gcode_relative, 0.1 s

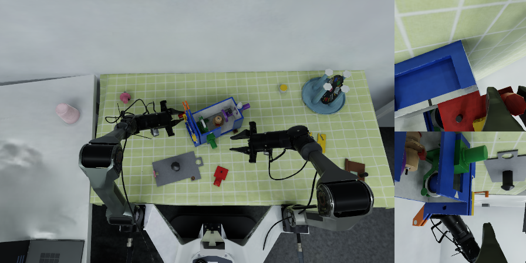R 243 -85 151, 8 87 -49, -100 6 -5, 33. L 391 119 72, 38 -74 -56, 92 24 31, 21. Camera -4 -1 999, 33 5 -94, 0 -100 -6

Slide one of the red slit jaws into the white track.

T1 G91 G1 X0.0 Y0.0 Z0.0 A0.0 B0.0 C0.0 S33.1
T2 G91 G1 X-0.8 Y-0.5 Z0.4 A0.0 B0.0 C0.0 S20.8
